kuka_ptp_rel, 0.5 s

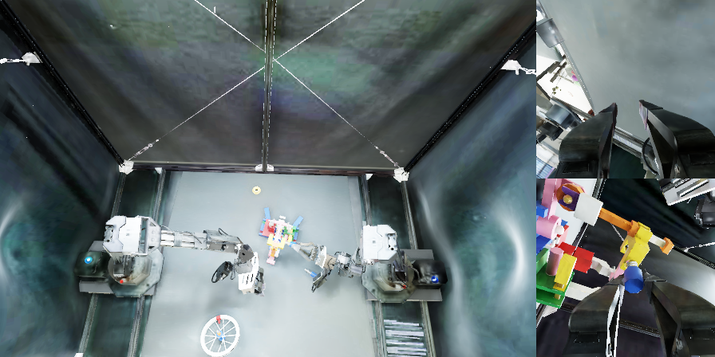R joints -6 25 72 10 -99 -116, 78 -116 120, 27 96 2, -45 11 89, 17. L joints 6 15 17 -49 46 -145, -78 -2 107, -53 -36 -77, 84 -9 -53, 22. Camera -202 5 1269, 43 -2 -90, 2 -100 3

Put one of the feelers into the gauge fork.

R: PTP_REL {A1 -0.50, A2 -0.31, A3 -0.99, A4 -0.53, A5 1.27, A6 -0.29}
R: GRIP(0.0)
L: GRIP(22.2)
